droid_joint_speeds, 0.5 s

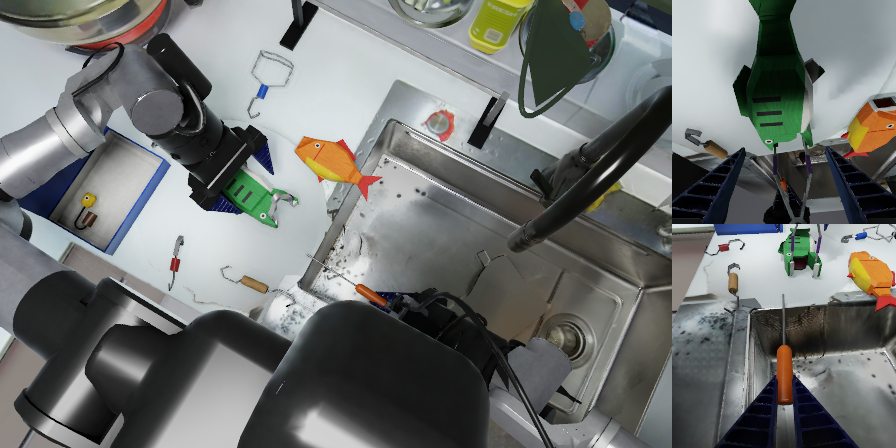R joints -39 -70 75 -132 120 -17 70, 205 -8 222, 8 83 -55, 100 -9 1, 16. L joints -6 73 -3 -115 97 81 -14, 267 259 258, -3 -42 -91, 98 -19 5, 83. Camera 116 23 1203, 17 9 -98, 47 -88 0

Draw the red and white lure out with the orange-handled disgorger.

[0.27, 0.34, -0.25, 0.11, 0.24, -0.16, 0.12, 1.00, 0.00, 0.00, 0.00, 0.00, 0.00, 0.00, 0.00, 0.19]
